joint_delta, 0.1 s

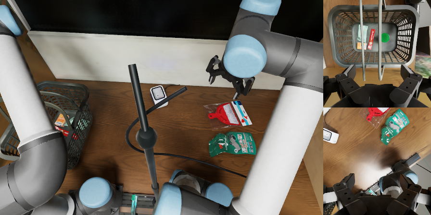R joints -200 -112 73 -51 -90 21, 276 -203 576, 0 0 -100, -66 -75 0, 85. L joints -149 -93 68 -64 -90 126, 295 588 537, 0 1 -100, -100 7 0, 85. Camera -145 -12 1081, 55 2 -83, 5 -100 1

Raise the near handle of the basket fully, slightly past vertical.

L501501500502502501501
